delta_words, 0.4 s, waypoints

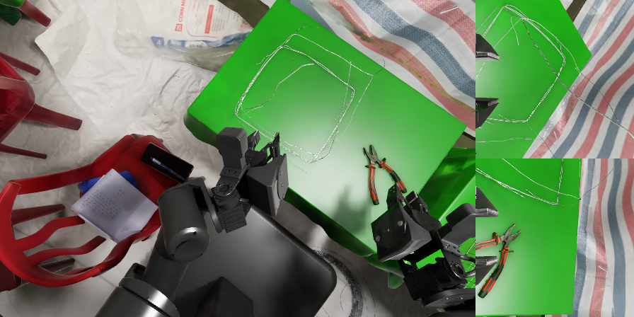R 385 694 -12, 16 68 71, 92 17 -36, 41. L 65 675 116, 38 59 71, 91 -37 -18, 41. Camera 872, 0 99 10, 100 0 0

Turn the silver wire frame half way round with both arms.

R left 24 down 27 away 85 tipnear 5 ccw 1 tipleft 12 close 1 L right 21 down 31 near 9 tipnear 11 ccw 20 tipright 13 close 1
